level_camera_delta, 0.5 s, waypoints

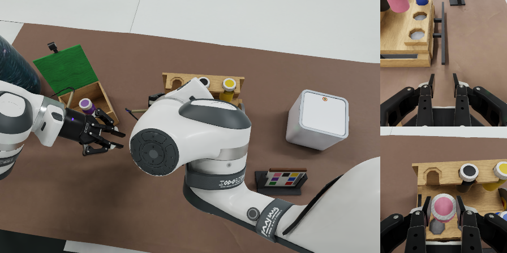R -16 551 345, 8 71 70, 99 0 -11, 38. L -194 655 261, 74 67 -4, -6 0 -100, 32. Camera 777, 1 91 42, 100 -1 0

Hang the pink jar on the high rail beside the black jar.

R481528538500500500462 L500500500500500500499
